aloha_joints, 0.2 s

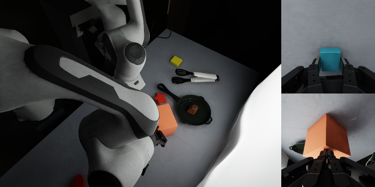R joints -31 25 45 -131 45 139 7, 471 -3 120, -16 69 -71, -97 -22 0, 1. L joints -53 6 15 -164 -28 149 -54, 192 72 25, -37 1 -93, -4 -100 1, 38. Camera 585 -200 701, -36 39 -84, 73 68 0
[-0.928, 0.097, 0.259, -2.865, -0.495, 2.594, -0.940, 0.44, -0.539, 0.439, 0.784, -2.284, 0.778, 2.419, 0.123, 0.02]

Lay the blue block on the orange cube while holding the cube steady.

[-0.922, 0.013, 0.285, -2.877, -0.393, 2.537, -1.019, 0.00, -0.538, 0.440, 0.784, -2.283, 0.778, 2.420, 0.123, 0.00]
